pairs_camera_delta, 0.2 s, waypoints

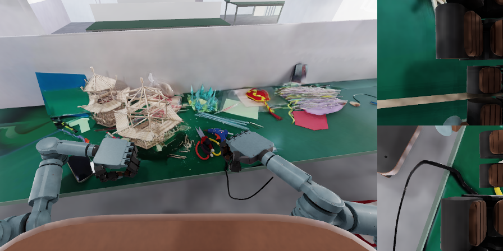R 155 137 572, -2 84 55, 5 55 -83, 24, tips -72 -78 104, -74 -110 111, -52 -122 109, -14 -81 62, 5 -92 53. L -244 196 603, -14 74 66, 92 -15 36, 6, tips -71 87 95, -66 99 98, -44 110 99, -12 83 61, 8 91 53. Base. Camera 597, 0 -72 -70

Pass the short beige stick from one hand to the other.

R: rotation rx=+0.1 ry=+0.0 rz=-0.1 grip=-1 thumb thumb_x=+0 thumb_y=+0 thumb_z=+0 index index_x=+0 index_y=+0 index_z=+0 middle middle_x=+0 middle_y=+0 middle_z=+0 ring ring_x=+0 ring_y=+0 ring_z=+0 little little_x=+0 little_y=+0 little_z=+0 | L: position x=-30 y=-6 z=-3 rotation rx=+0.0 ry=-2.2 rz=-2.5 grip=-1 index index_x=+0 index_y=+0 index_z=+0 middle middle_x=+0 middle_y=+0 middle_z=+0 ring ring_x=+0 ring_y=+0 ring_z=+0 little little_x=+0 little_y=+0 little_z=+0 | base forward=+0 left=+0 turn_left=-0.1
